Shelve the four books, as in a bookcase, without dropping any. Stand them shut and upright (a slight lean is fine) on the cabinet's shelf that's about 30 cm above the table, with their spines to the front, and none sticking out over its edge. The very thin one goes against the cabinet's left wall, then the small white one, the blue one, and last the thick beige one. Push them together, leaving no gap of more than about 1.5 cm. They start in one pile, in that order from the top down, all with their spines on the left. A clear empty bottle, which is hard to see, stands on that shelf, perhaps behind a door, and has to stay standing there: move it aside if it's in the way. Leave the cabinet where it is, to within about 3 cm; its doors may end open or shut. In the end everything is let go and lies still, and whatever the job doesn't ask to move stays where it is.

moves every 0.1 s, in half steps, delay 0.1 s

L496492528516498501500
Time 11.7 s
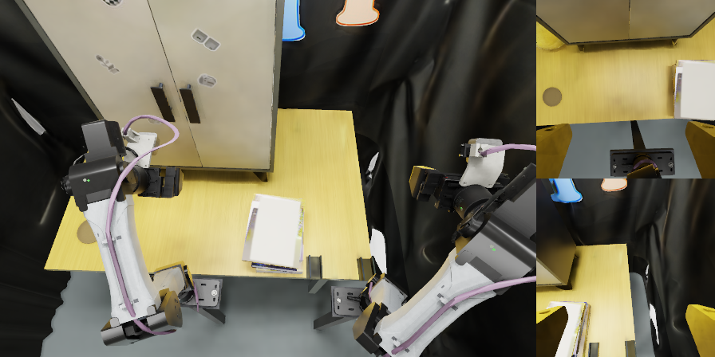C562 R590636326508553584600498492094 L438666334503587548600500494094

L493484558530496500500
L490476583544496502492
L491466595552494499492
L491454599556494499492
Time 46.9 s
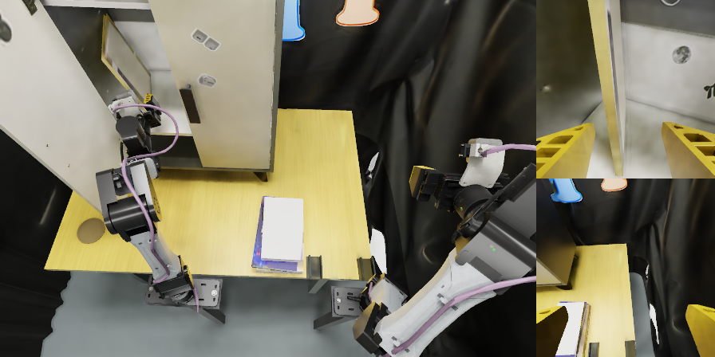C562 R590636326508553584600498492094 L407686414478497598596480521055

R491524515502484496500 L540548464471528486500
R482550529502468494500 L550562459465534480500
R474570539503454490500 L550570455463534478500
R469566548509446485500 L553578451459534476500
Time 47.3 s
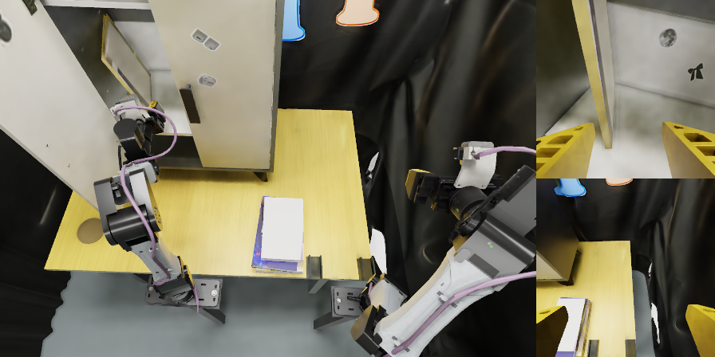C562 R589643328502555583600499499094 L412690409489509599597478513055

R474534537513458485500 L546562461469528480500
R474532533515460487500 L548554457471526480500
R474538531515460487500 L547548451473524479500
R472554532512458491500 L549544447473524481500
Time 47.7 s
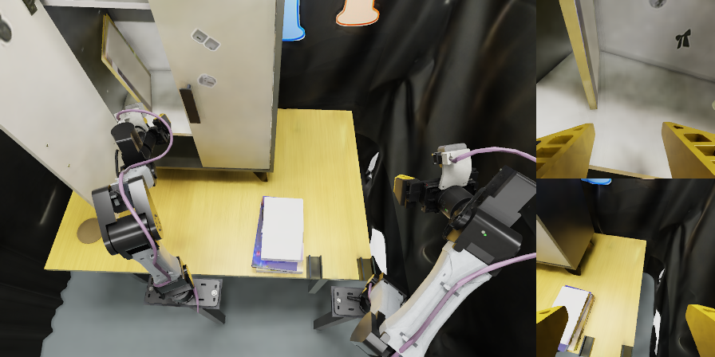C562 R586653333487555583598495519094 L418698404503525597596471505055

R470562532508458492500 L551544447475524481500
R470564532510460493500 L553546447475524481500
R470570532508460494500 L555552445473526481500
R477550523508468496500 L544542456479520485500
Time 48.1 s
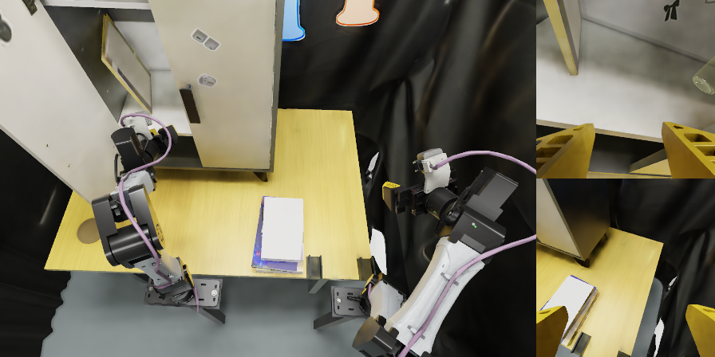C562 R582665337473555579593493537094 L425703397515535592593464499055

R477548523508468496500 L546540455479520485500
R475554525508468496500 L550544453479520485500
R469574526506464498500 L557548449477524483500
R475556519506472500500 L550538457481520487500
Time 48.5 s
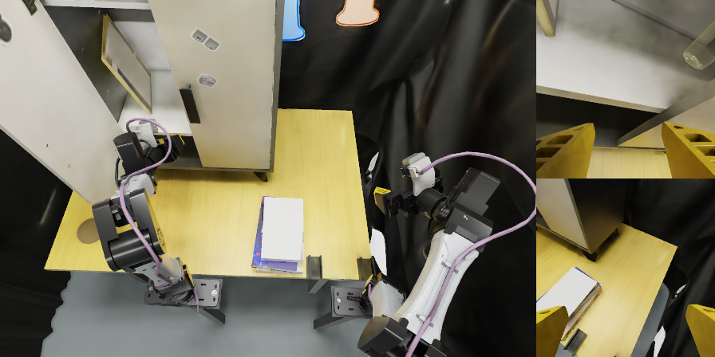C562 R579676341463555575586491550094 L430709391524543587590458496055

R475554519508472500500 L554538459481522485500
R473556520508470498500 L560540457481522485500
R465570520508464500500 L569544450479524481500
R473554516506472500500 L562538457483522485500
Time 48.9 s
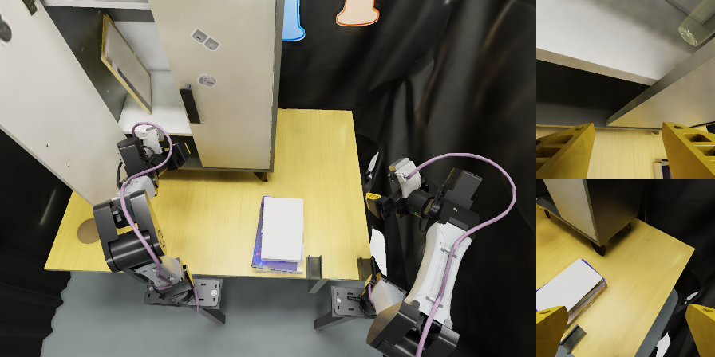C562 R576688344453556568579492560094 L436714386533549581587452493055

R473556514508472500492 L562536457483522483505
R469556514510470499492 L564536456483522483505
R463574514508466502495 L573544452479526481500
R468558510504472502500 L562538459481522483500
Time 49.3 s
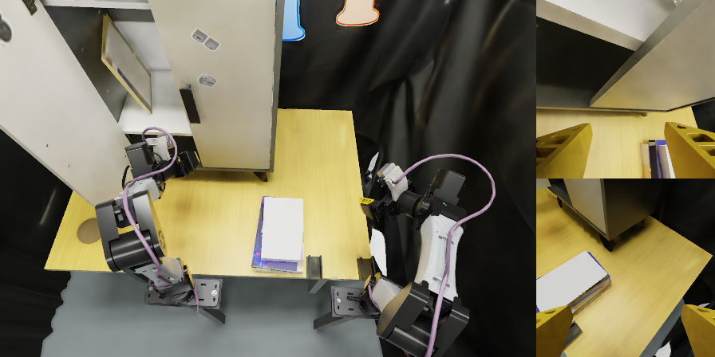C562 R573699346445556562571491570087 L443719381543553573584446490060

R468556508506474502495 L562542457481522483500
R466556508510472501495 L564550454479522481500
R460574506506468504500 L575562446475524477500
R466560504504474504500 L562552455477520479500
